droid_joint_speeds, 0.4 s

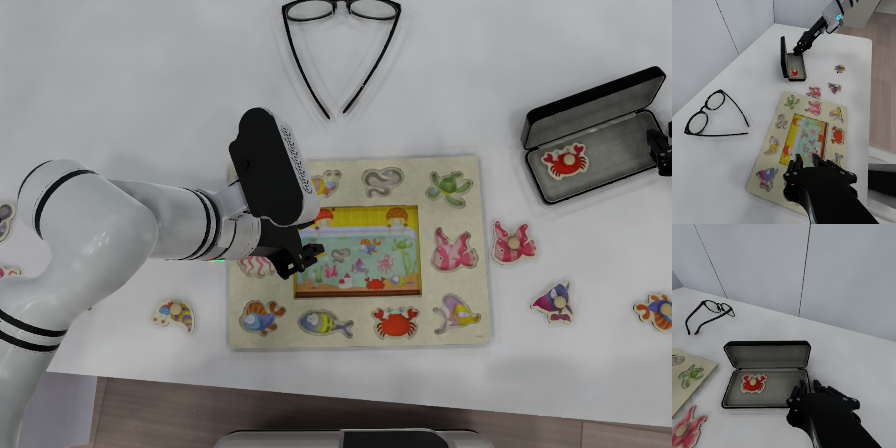R joints 17 87 -117 -52 -79 -24 124, 449 -348 27, 62 23 -75, 34 -94 0, 21. L joints -25 -118 102 93 141 84 -143, 315 65 83, 14 -40 -91, -94 -34 0, 26. Camera 151 2 852, 23 4 -97, 1 -100 -4

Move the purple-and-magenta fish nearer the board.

[-0.02, -0.09, -0.06, -0.12, -0.06, 0.01, 0.16, 0.59, 0.00, 0.00, 0.00, 0.00, 0.00, 0.00, 0.00, 0.60]
